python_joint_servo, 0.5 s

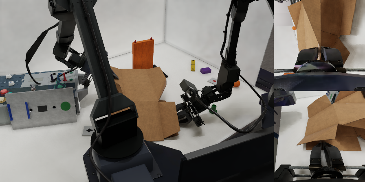R joints 54 36 57 -20 -59 -2, 160 44 15, 21 81 -54, 97 -25 0, 0. L joints 8 32 14 -52 78 47, 374 183 106, -19 -80 -56, 12 55 -83, 2. Camera -395 415 586, 76 -33 -56, -39 -92 0
right.servo_j([0.946, 0.621, 1.000, -0.347, -1.029, -0.034])
right.gripper.move(0.000)
left.servo_j([0.136, 0.554, 0.240, -0.909, 1.369, 0.819])
left.gripper.move(0.002)

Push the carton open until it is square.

right.servo_j([0.955, 0.632, 0.999, -0.346, -1.012, -0.042])
left.servo_j([0.193, 0.384, 0.398, -0.860, 1.418, 0.844])
left.gripper.move(0.000)
